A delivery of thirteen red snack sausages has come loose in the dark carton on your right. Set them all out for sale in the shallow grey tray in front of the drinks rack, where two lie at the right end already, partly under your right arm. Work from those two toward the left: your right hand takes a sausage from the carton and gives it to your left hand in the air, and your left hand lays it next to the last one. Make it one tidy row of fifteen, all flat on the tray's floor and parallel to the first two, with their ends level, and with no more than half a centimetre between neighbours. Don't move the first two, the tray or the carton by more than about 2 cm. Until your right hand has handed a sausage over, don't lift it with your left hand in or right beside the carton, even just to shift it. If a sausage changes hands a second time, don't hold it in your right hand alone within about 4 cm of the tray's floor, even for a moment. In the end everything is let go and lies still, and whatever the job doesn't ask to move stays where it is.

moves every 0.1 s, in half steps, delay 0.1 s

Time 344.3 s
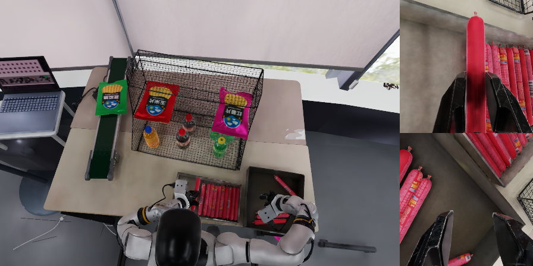C564 R569754294466590527451459577036e570694250 L501766308549568555586452481015e435750273

R560520459486532497500 L492530496493494512504
R566522455484536497500 L498536498494496508500
R554520459486530497500 L500530500498498504490
R550518464486528497500 L502524502
R548518464486528497500 L502520500500500502504
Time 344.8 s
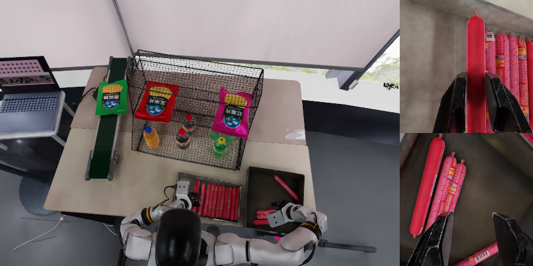C564 R579758287473593525469466589036e570694250 L501772307543573553590458486015e438752273

R548518464486528497500 L500520502
R541512468490522496500 L502516500498498502490
R535510470490520496500 L500512500
R531510473490518496500 L500510500500500500504
R527510475490516496500 L500508500
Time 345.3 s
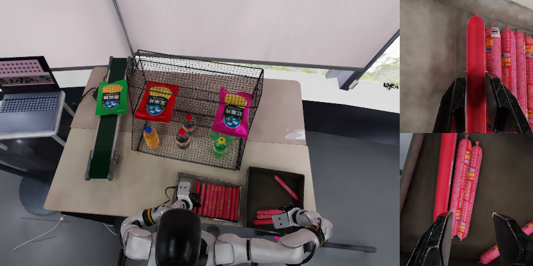C564 R586760284476594524483471594036e571697251 L501775307542574553590458486015e438752272

R527510475490514494500 L500508500500500502490
R527510475490514494500 L498508502
R527510475490514496500 L498508500498498502504
R527510475490514496500 L500508500
R521506477492510496500 L500506500500498500490
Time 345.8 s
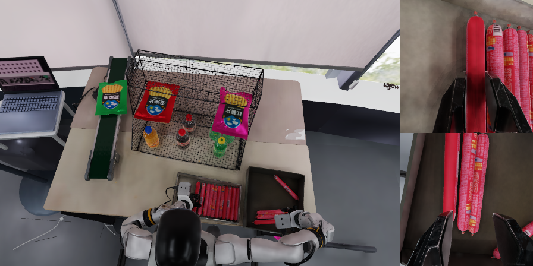C564 R589762282478595523491474596036e572699251 L502776307542574553590459486015e438753271

R517502479492506496500 L498504500
R513502479492504496500 L498504500500500500504
R513502481494504496500
R511502481494504494500 L498502500498500502490
R511502481494504494500 L496504500
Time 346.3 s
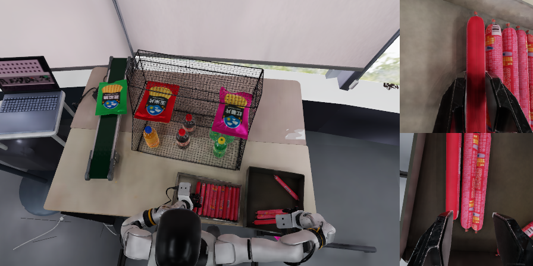C564 R590762281479595523493475597036e572700252 L502776307543573553590458486015e438753271

R509504484494502496500 L496502500498500502504
R507502488
R504500494 L500500500500500500490
hold
L500500500500500500504
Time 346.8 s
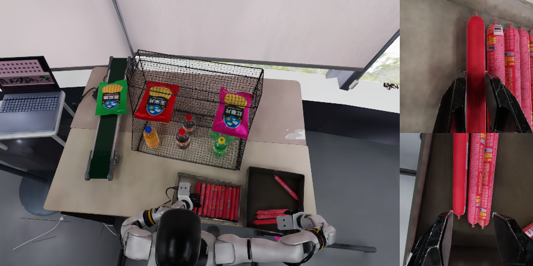C564 R591763279481596521494478597036e572699251 L502776307542574553590459486015e438753271

hold
L500500500500500500490
hold
L500500500500500500504
R502508496494500500491 L500500498500498500507
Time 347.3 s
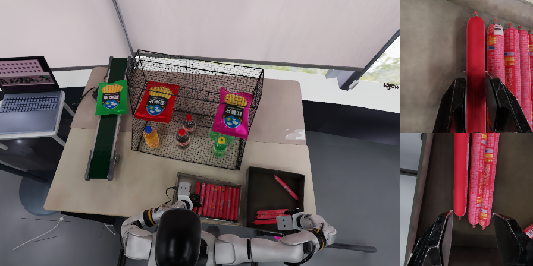C564 R591763279481596520494478597036e572699252 L502776307542574553590459486015e438753271

R502516494490500500491 L500498496
R502534494478498499495 L500498496500498502514
R500548498472498499500 L502498496500500502505
R498550502474498499500 L502498496
R500542502480500497500 L502500498
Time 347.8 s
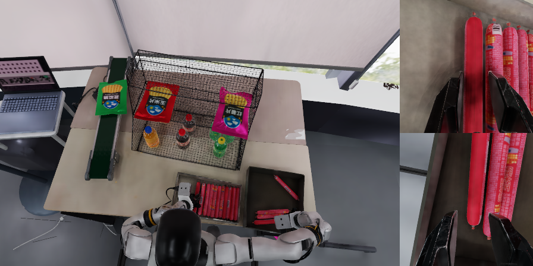C564 R591770276480598504491494599027e573704253 L502776307541574553590459487022e439753271

R500532504490500498500 L504494496
R498528504 L506490494
R498520504 L516488493500502498507
R498516504 L526490493500502498507
R498512504 L524494495
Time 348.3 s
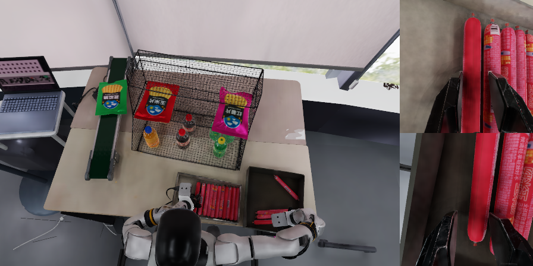C564 R591777277481598497491501600027e573709256 L503775306540575553591460487025e440753272

R498506504 L518500495
R498502506502500500494 L510498498
R496502510502500500494 L508494500
R497502512502500500483 L500486502
R497502516502500500485 L498478500
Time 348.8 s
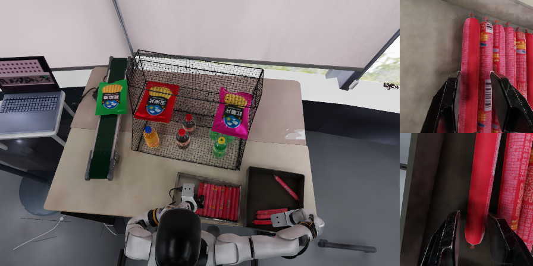C564 R591777276482598497492502600020e573710256 L505774306540575553591460487027e443754272

R495502514502500502491 L496464500503506488500
R495502512502498502491 L498456500507510480500
R495482512504500502492 L500450500511514471511
R495464512506500502490 L502446498512516465511
R493446514516500505490 L502462498507512476506
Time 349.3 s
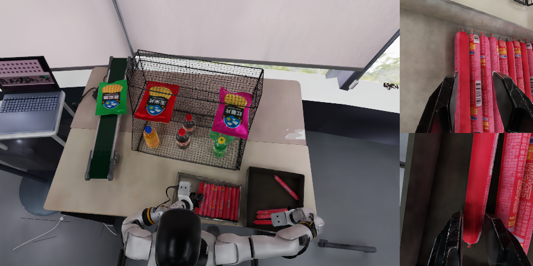C564 R591776277483598496492502600016e573709256 L504767306551567553585451480035e439752273

R493444514524500505490 L506478498503506488500
R491448514526498505490 L508490498502502494500
R489468515518498505490 L504494500
R491476512514498505490 L502496500
R492476510514500505490 L502496500
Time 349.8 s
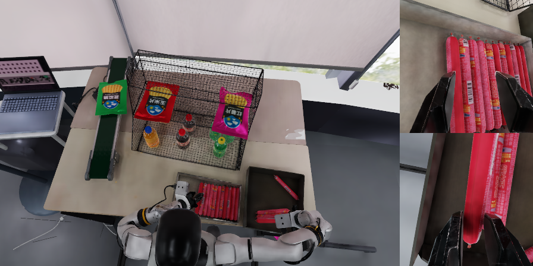C564 R591766278482598508492491599016e572701252 L504764306558562553580446476038e435751272

R496474508514500503490
R496476508512500501490
R496480508510500502490
R496482506510500502490
R496484506510500504490
